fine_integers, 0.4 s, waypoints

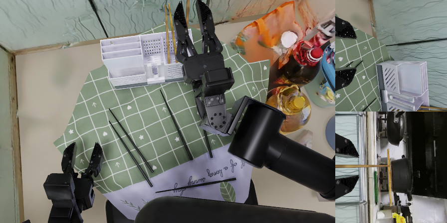R 508 -66 356, 99 4 14, 4 -100 -1, 4. L 274 231 160, 82 -12 -57, -17 -99 -3, 19. Camera 176 35 908, 21 -3 -98, -16 -99 0
50837,-6559,35634,-20396,-268,-23404,435,27433,23133,15973,27256,-2564,14404,1871

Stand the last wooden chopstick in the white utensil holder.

49579,-6390,26365,-20532,-342,-23325,0,27437,23119,15962,27121,-2592,14593,1982
